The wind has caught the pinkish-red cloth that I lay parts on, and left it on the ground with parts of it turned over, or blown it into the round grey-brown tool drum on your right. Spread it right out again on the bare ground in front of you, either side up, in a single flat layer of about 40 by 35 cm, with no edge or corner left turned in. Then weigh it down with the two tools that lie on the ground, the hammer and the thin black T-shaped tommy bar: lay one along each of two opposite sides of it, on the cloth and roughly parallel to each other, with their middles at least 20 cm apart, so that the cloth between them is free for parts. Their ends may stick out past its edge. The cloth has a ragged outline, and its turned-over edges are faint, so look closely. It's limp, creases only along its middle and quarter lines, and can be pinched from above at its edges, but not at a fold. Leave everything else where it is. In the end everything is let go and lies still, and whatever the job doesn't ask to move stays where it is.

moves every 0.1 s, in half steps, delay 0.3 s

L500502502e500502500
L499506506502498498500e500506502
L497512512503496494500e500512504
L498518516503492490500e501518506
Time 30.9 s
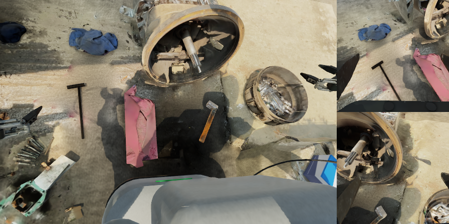C571 R660617326466559573591500542102e686577181 L439619282528559576594499466102e450586142

L497526523505490487500e503526508
L499534526504488485500e503532510
L502542532504486483500e501536512
L506550536504486481500e502540516
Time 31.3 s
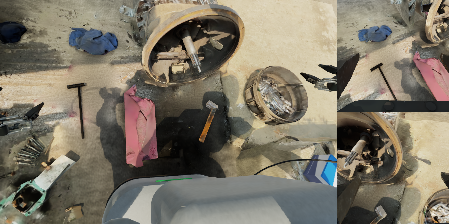C571 R660617326466559573591500542102e686577181 L438621285528556578595495470102e450588143

L509558539504486479500e502544520
L513566543501484476500e501548524
L522574546501484474500e501550526
L532582549499484474500e504552530
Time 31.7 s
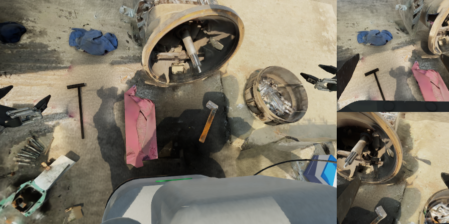C571 R660617326466559573591500542102e686577181 L439632293525550583597483481102e450597146

L542590549495484474500e502554534
L557594552493486475500e503556540
L569600550489488475500e501556544
L582604546487490475500e502554548
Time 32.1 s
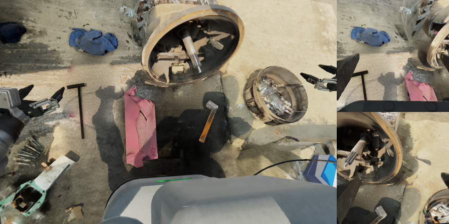C571 R660617326466559573591500542102e686577181 L443646301524547585594468492102e451605151

L596606543485492476500e502552552
L609610537481494478500e503552556
L621608532478498481500e501548560
L632606522476500483500e502546564
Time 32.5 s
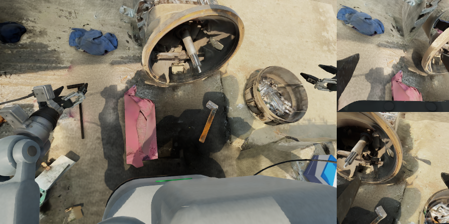C571 R660617326466559573591500542102e686577181 L457667311524550583588452504102e451616160

L636602512474502489500e502542564
L639598497473506491500e502538566
L639592487473510495500e500534568
L632590476472512499500e500530570
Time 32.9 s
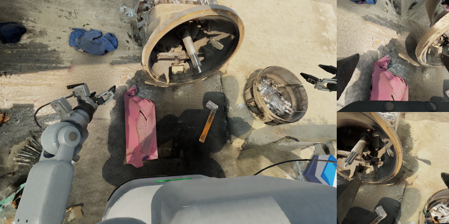C571 R660617326466559573591500542102e686577181 L480689317528560575581443515102e451626172

L625584465472514503500e500526570
L611578454473516507500e500522570
L598572446473516511500e500518568
L582566442476516515500e500514566
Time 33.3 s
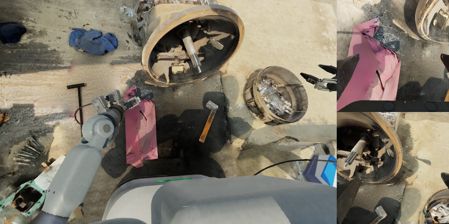C571 R660617326466559573591500542102e686577181 L507708313533573559581446522102e451632186

L567560439478518517500e502510564
L551556437480518517500e501506560
L535550439482518518500e501504558
L519546441482516520500e501502554
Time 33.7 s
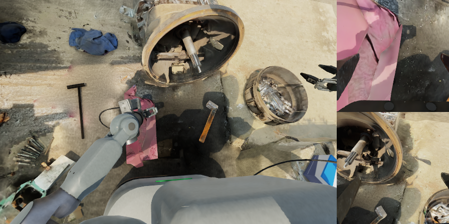C571 R660617326466559573591500542102e686577181 L527725300530587538589460522102e452636200

L508538449484516520500e502500550
L499532456488514520500e501498544
L493528463490512519500e501498538
L492522467492510517500e500498532
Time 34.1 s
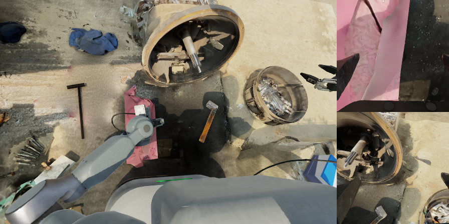C571 R660617326466559573591500542102e686577181 L531733289522594525595473516102e452637210

L491516475495508513500e499496524
L490512483497506508500e498496516
L491508491497504504500e499498510
L494502499e498498504
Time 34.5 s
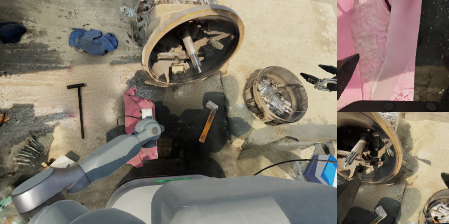C571 R660617326466559573591500542102e686577181 L530738281512598517599487510102e452636217

L496500500
hold
hold
hold
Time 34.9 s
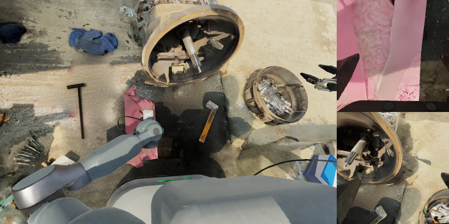C571 R660617326466559573591500542102e686577181 L529739279509598515599489508102e452636219

L498504498500500502485
L498508498500500500485
L498510500500500500488
L496510500
L498510500500500500483e495496513
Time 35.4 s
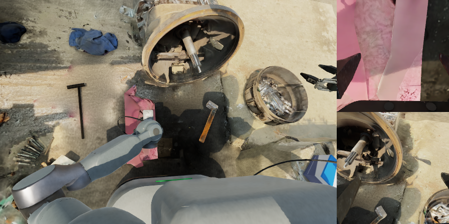C571 R660617326466559573591500542102e686577181 L529740279509598515599489508090e452636219

L502510500500500500484e496494515
L496510500500500500488
L498510500
L496510500500500500484
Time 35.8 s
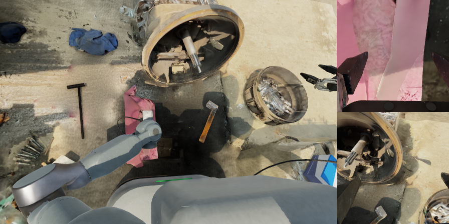C571 R660617326466559573591500542102e686577181 L529741279509598515599490508079e452636220

L498510500502500502484
L498510502502500502489
L502510498e499498510
L500510498500500500485e497496510
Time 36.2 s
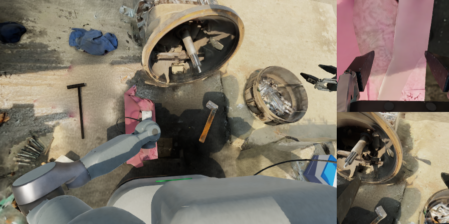C571 R660617326466559573591500542102e686577181 L528743279509598515599490508063e451635221

L498510500500500500485
L496510502500500500489
L498510502
L500510502
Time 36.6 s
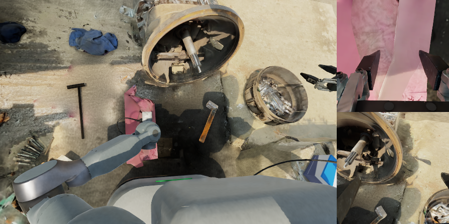C571 R660617326466559573591500542102e686577181 L528745279509598515599490508045e451635223

L502510500
L500510500
L502510500
L502510500
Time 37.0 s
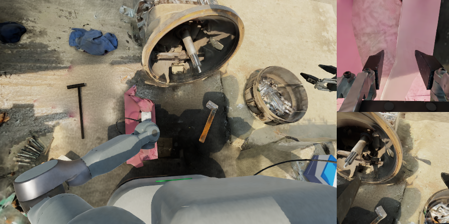C571 R660617326466559573591500542102e686577181 L527747279509598515599490508042e452635223

L502510500
L500510500
L502510500
L502510500
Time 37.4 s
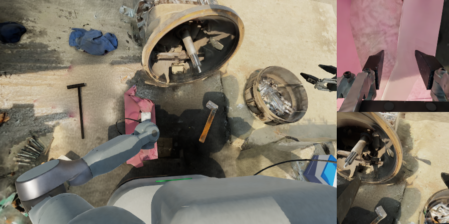C571 R660617326466559573591500542102e686577181 L527749279509598515599490507042e452636223

L502510500
L500500500
L500500500
L500498500
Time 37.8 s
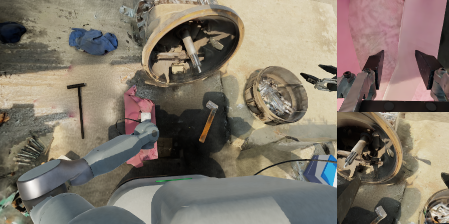C571 R660617326466559573591500542102e686577181 L527750279509598516599490507042e453636223

hold
L500500500500500500460
L500500500500500500460
L500500500500500500470
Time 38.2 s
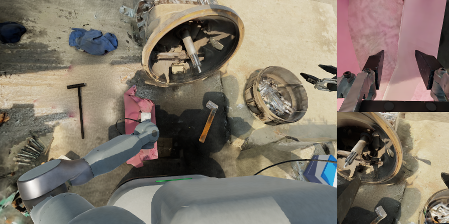C571 R660617326466559573591500542102e686577181 L527750279509598516599490507042e453636223

L500500500500500500489
L500500500500500500489
L500500500500500500490
hold
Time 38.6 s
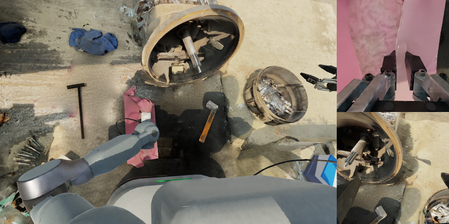C571 R660617326466559573591500542102e686577181 L527750279509598516599490507012e453636223

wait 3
L508474501
L518450502
L537436506502500502490
L545434507500500504490
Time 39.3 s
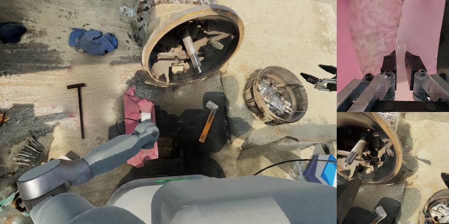C571 R660617326466559573591500542102e686577181 L527749279508598515599490508012e453636223

L549454506
L542476511502500500490
L531490506
L533490504500500502490
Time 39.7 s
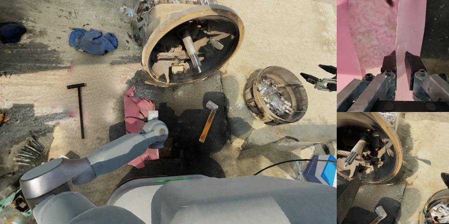C571 R660617326466559573591500542102e686577181 L533739279505599515599493508012e455637224

L529492503
L531498502500500502491
L529508503e527508521
L529512503500500504491e527508523
